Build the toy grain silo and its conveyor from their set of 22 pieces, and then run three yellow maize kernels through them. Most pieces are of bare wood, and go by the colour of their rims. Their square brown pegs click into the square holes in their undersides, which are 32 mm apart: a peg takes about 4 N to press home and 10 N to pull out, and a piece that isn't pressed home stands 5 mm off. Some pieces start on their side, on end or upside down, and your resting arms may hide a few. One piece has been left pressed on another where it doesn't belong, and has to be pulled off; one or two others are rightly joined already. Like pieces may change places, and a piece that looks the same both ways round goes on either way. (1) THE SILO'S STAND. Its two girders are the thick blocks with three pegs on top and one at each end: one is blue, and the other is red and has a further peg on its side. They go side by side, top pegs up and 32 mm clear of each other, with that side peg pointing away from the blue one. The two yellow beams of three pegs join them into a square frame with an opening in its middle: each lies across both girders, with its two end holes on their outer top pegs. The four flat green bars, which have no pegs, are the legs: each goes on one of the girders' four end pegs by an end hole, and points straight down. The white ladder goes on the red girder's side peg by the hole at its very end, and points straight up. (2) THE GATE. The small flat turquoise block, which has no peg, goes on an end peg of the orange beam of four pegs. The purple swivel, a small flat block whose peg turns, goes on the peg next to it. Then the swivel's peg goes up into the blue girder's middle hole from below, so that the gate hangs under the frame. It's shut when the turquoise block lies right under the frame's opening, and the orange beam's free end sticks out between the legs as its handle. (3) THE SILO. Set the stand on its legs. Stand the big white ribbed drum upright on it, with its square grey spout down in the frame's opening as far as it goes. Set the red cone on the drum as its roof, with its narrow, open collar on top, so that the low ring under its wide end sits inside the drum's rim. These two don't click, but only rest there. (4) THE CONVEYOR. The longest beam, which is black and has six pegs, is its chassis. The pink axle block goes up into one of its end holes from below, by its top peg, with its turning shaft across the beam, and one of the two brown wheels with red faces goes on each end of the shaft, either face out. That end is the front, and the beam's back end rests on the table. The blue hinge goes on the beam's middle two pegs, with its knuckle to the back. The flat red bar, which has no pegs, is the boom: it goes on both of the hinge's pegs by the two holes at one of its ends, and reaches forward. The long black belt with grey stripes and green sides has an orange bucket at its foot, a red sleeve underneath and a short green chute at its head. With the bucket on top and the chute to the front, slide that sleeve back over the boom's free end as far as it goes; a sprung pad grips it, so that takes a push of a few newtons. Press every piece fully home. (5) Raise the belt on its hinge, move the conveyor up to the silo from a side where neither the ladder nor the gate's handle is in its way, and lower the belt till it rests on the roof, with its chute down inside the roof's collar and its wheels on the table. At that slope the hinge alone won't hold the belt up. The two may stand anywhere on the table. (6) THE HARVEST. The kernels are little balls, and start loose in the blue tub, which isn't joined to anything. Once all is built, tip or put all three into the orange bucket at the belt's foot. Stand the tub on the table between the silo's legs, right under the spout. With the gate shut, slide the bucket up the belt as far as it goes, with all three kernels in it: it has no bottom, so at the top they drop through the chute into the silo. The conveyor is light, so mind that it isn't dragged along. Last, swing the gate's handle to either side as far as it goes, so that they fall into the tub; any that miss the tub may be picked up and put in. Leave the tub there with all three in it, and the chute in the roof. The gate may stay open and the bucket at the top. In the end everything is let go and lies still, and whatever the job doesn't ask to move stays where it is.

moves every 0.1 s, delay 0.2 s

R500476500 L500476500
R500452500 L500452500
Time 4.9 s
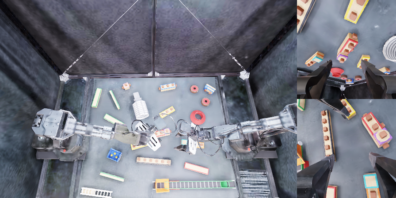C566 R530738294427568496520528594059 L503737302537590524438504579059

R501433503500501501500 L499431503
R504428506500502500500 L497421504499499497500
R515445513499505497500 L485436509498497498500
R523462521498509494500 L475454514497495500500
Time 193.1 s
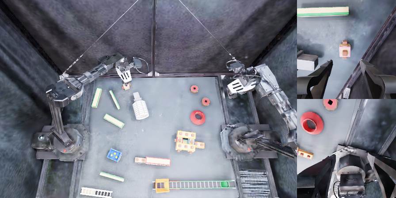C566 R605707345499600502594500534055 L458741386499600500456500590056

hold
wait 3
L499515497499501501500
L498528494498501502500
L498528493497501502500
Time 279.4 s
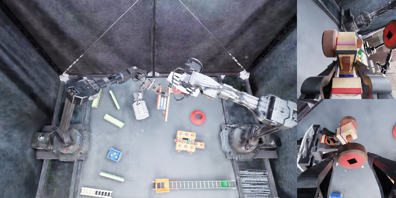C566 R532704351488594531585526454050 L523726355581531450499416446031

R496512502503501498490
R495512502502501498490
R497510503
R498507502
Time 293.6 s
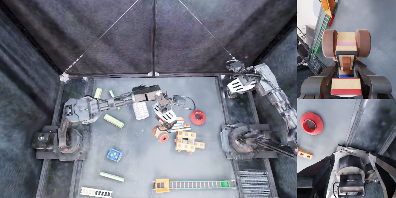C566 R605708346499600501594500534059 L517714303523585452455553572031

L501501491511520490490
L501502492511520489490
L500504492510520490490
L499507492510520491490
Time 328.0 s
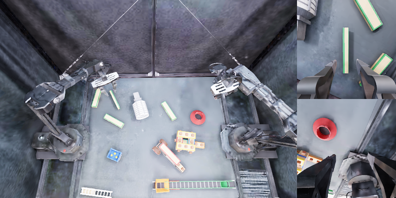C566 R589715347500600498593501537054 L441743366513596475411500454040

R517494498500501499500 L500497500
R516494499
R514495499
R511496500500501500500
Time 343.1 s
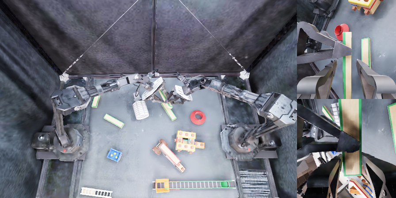C566 R521727342424564484564577504030 L521727349572566480433560457040

L471475507
L468472510
R494495488503499496490 L463480506501502503500
R488490476506498493490 L458488502504505505500
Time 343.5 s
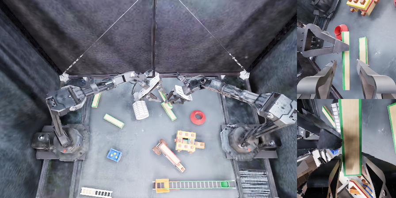C566 R521727342424564484564577504030 L515722349572567479432560458040

R481485464509495491490 L455493499505507507500
R484485474508495495490 L469495499504505505500
R486487477508496495490 L468498498504505506500
R485487477508498494490 L462499497505506507500
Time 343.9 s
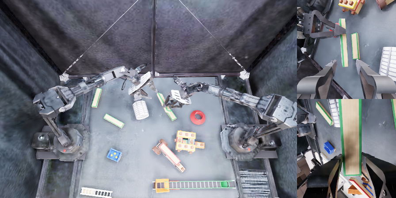C566 R518725334431571486571570508031 L502717350567571478427558464040

R481485468510496493490 L455498497505507508500
R484487473508495495490 L466499499504505506500
R485489475509495495490 L466500499504505506500
R485492475509497493490 L462500497504506507500
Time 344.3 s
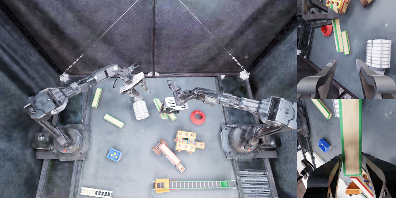C566 R514723325439578489577562516031 L491715349560577478421554473040

R481494466509496491490 L455499497505507508500
R484496472507495494490 L466501498504505507500
R485497475508496494490 L466501498504505507500
R484498475509497493490 L461501497504506508500
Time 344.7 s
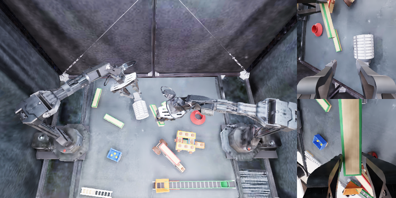C566 R510722317445583494581555522031 L480714349554582479416550481040

R481498467510496491490 L455500498504507508500
R485497473507496494490 L465501498503505506500
R485496474507496494490 L466502498503505507500
R484496474508497493490 L462503496504506508500
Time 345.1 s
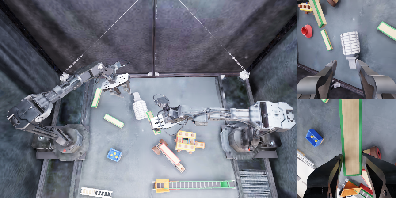C566 R505722306455589499585543531031 L467712348545587480411544491040

R481497467509496491490 L455502497504507509500
R485496472507497494490 L467502498503505507500
R486501474507497494490 L466503498503505507500
R484504476508498494490 L462503497503506508500
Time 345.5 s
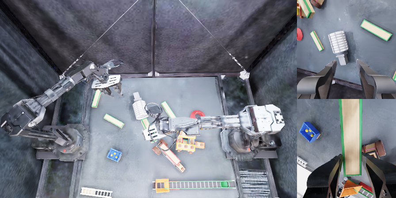C566 R500722296464593505587531538031 L455710347537591483407537500040

R482508471509497493490 L455502497504506509500
R487504474506497495490 L467503498502504507500
R489509477505498496490 L467503498502505507500
R488515481506499497490 L462504497503506509500
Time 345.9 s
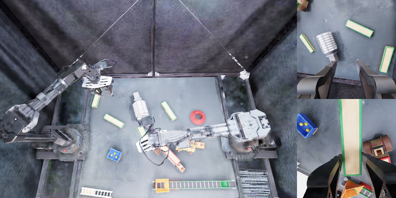C566 R496726288473596512588519544030 L443709346529595486405530509040

R487521480506499496490 L455503497504506509500
R491514482505498497490 L467503497502504507500
R492516484504499499490 L467503498502504507500
R491520487504499499490 L463504497502506509500
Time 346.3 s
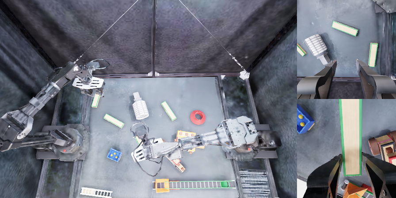C566 R492733281480597516588511546030 L431708345520597490404522518040

R490527486504499499490 L456503497503507510500
R492517488503499500490 L467505498501504508500
R493517487503499500490 L467503498502504507500
R491519487503500500490 L464504498502505508500
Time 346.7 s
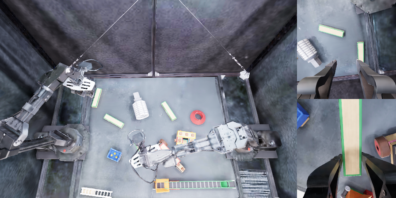C566 R491742278484597520588505548030 L421707345513599494404514526040

R491523486504500499490 L461503498503505509500
R493517488503499500490 L468504498501504508500
R494512492 L481506498499502505500
R495510495 L491507498497500503500
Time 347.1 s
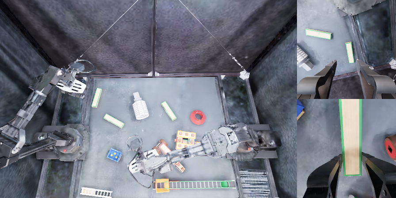C566 R489752274487597522587501549030 L409705344505600499405505532040

R495509497 L496508498497500502500
R497507497 L497507499497500502500
R498505497 L497508499497499502500
R500504497 L498508499497500502500
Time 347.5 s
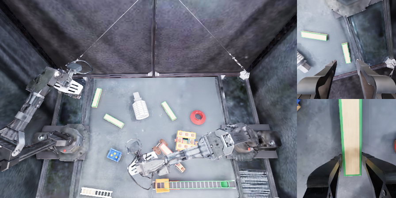C566 R488758272487597523587500550030 L405705344502600501406502534040

R500504497 L498506500497499502500
R500505497 L499504500
R500504497 L499502500
R500501498
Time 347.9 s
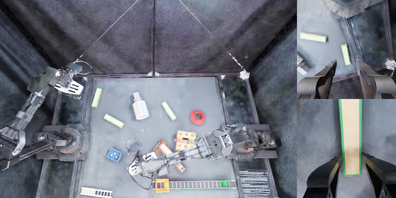C566 R487762272487596523587500550030 L404706344501600499406501534040

R500500498
R501500497
hold
R501500497
R501500497
R501500498
R501500497
R501500498
R501500497
R501500497502500500526 L501500500501500499516
R501500497502500500526 L501500500500500500516
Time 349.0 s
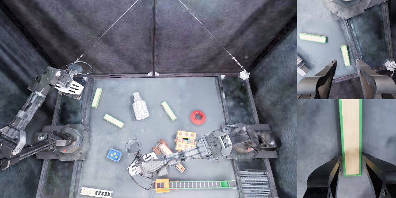C566 R487763272486596523587501550030 L404706343500600498406501534040

R498496497501500501522 L501500500500500500509
R496494498500500502505
R498483495 L504511510498499500500
R500471492 L508521520496497501500
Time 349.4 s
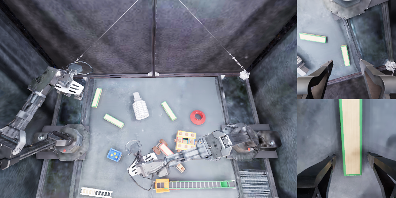C566 R487763272486596524587500550054 L404707343501600498406501533055

R501463491 L509525523495496501500
R503452493499500503500 L509526525495496501500
R505443498499500504500 L509526526495496501500
R506443501499500504500 L510523527496496501500
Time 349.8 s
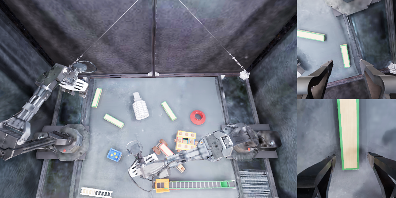C566 R489759271488596525587498549054 L406714349499600493405502531055

R511446505499500503500 L511522529496495501500
R517451509499500501500 L511523530496495501500
R518454510499501500500 L510522528496495501500
R517452512 L510521528497496501500
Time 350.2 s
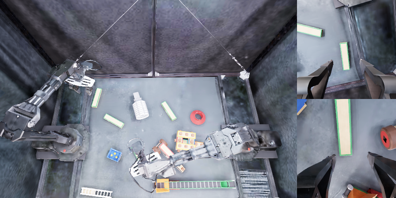C566 R492745271487596524587500549054 L409724357497599484403502526055

R517451514 L510521529497496501500
R516450515499501502500 L511522530497496501500
R511462511 L507512521498497500500
R512464511499501501500 L506513517499497500500
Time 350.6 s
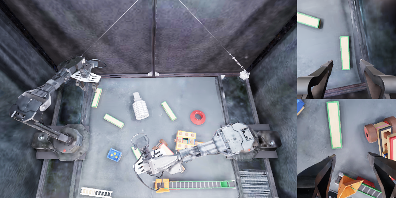C566 R498732274488597523587499549054 L413733366496597477402501521055

R514460513 L506516517500497500500
R518454514499501501500 L507521518499497500500
R511463512499502502500 L505512514
R515466513498502502500 L503502510
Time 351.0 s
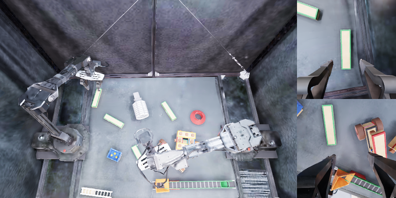C566 R503722277490597522587498549054 L414741371496596473402500517055

R520466516498501502500 L502496507
R527462520 L501495506
R531467523498502501500 L501494505
R534472524 L501494506
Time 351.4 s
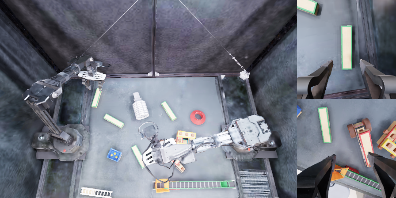C566 R508713280490597521588499548054 L415745373496596471401500517055

R535476525498503500500 L501495504
R524483518 L501495503
R524488517 L500496501
R530491519499501500500 L500496500
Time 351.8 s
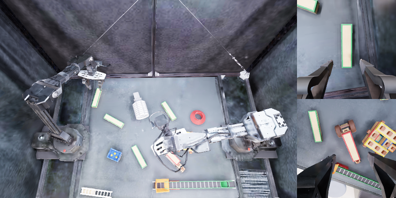C566 R517706287490598519589500546054 L415744374496596472401501516055

R536490524498501500500 L500497500
R524492519
R525495519499502500500
R530497519498501499500
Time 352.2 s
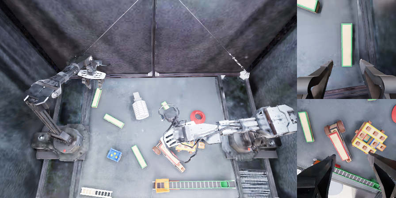C566 R528702294491598517589500545054 L415743374497596473401501516055

R535497523498502500500
R524498518
R524499517499502500500
R530500519499501499500
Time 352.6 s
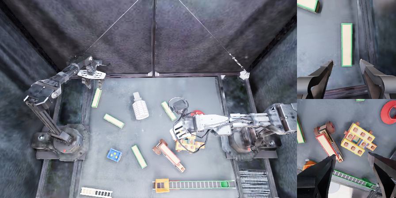C566 R537701300492599515590501543054 L415743374497596473401501516055

R535499524498502499500
R525499518
R525500517
R529501518498501498500
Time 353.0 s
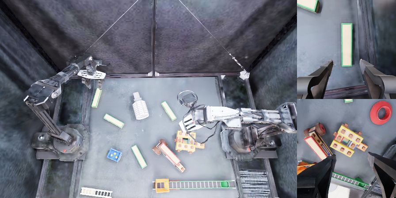C566 R547701307492599513591501542054 L415743374497596473401501516055

R535501523498502498500
R525501518499502498500
R525502516498502498500
R529502516
